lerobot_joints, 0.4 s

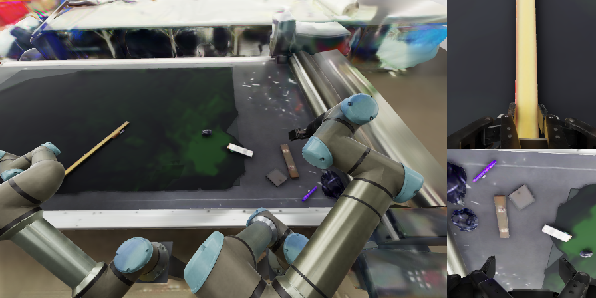R joints 45 -128 111 -95 -69 -42, 374 -356 423, 48 2 -88, -2 100 1, 88. L joints 142 -38 61 -116 -105 261, 448 975 28, 23 -13 -96, -48 -88 1, 33. Camera -109 -38 974, 62 1 -78, -1 -100 -2
{"right_j1.pos": 44.8, "right_j2.pos": -127.6, "right_j3.pos": 111.2, "right_j4.pos": -94.6, "right_j5.pos": -69.4, "right_j6.pos": -41.6, "right_grip.pos": 100, "left_j1.pos": 141.9, "left_j2.pos": -38.0, "left_j3.pos": 61.1, "left_j4.pos": -116.0, "left_j5.pos": -105.1, "left_j6.pos": 260.8, "left_grip.pos": 38}

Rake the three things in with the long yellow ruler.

{"right_j1.pos": 44.8, "right_j2.pos": -127.6, "right_j3.pos": 111.2, "right_j4.pos": -94.6, "right_j5.pos": -69.4, "right_j6.pos": -41.6, "right_grip.pos": 100, "left_j1.pos": 141.9, "left_j2.pos": -38.6, "left_j3.pos": 61.0, "left_j4.pos": -112.9, "left_j5.pos": -105.3, "left_j6.pos": 271.2, "left_grip.pos": 0}
